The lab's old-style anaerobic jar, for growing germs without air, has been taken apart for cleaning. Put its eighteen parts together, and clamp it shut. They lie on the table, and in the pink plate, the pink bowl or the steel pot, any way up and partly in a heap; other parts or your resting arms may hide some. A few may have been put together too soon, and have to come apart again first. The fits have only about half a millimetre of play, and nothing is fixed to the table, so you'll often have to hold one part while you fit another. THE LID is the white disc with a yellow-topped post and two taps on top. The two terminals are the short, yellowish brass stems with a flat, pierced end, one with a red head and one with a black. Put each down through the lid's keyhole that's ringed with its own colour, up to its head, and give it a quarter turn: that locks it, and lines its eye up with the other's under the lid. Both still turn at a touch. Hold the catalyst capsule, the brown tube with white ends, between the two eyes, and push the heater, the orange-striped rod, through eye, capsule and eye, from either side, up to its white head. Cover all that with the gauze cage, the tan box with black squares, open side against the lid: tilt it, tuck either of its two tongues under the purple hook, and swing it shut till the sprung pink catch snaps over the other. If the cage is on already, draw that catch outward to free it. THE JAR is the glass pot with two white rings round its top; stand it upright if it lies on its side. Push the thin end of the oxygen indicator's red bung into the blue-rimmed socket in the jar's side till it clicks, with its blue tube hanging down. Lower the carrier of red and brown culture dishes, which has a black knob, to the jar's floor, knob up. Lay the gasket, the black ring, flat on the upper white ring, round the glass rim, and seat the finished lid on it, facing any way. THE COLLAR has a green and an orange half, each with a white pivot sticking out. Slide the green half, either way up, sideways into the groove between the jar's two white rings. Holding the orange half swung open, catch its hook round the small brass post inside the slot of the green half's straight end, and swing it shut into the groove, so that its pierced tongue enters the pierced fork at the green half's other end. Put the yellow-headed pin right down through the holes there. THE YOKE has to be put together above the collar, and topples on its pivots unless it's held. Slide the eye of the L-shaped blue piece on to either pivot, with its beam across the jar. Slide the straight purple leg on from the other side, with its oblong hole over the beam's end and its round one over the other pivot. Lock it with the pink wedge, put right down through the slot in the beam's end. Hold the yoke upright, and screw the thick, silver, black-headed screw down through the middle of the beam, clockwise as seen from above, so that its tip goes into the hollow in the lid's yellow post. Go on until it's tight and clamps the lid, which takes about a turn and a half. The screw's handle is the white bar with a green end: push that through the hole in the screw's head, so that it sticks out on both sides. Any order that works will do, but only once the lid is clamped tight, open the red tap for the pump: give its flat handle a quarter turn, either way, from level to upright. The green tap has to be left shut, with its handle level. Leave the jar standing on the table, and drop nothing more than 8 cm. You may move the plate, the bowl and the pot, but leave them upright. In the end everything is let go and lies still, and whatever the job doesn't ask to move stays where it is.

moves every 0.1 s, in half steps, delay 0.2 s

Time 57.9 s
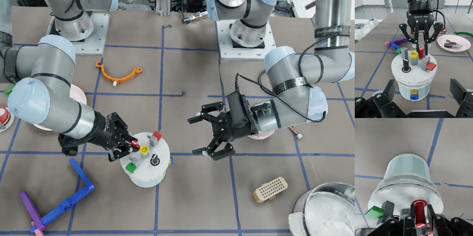C561 R480669321550586509483499599023 L515655322411544491489499599087

R500486496487498562500
R500486498487498562500
R500488498489498558500
R500490498491498552500
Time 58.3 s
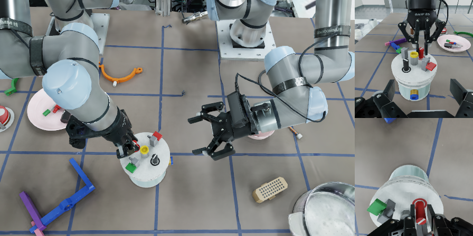C561 R480668321526597505483500598023 L515655322411544491489499599087

R500492498493498538500
R502494498494498524500
R502494498496498514477
R502496498498500506477
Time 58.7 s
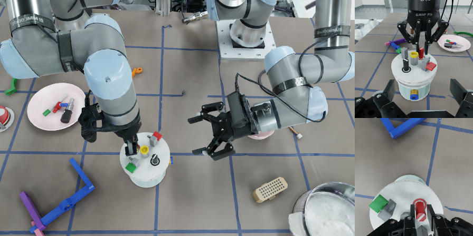C561 R479668321504600501482500598023 L515655322411544491489499599087

R502496498500500502477
hold
R502498500500500500484
R502498500500500500485
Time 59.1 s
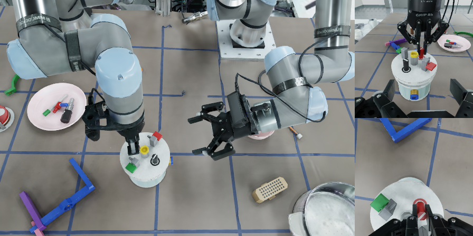C561 R480667321500600500481500598016 L515655322411544491489499599087

R500500500500522500485
R500500500500544500490
R500500500500576500490
R500500500500602500490
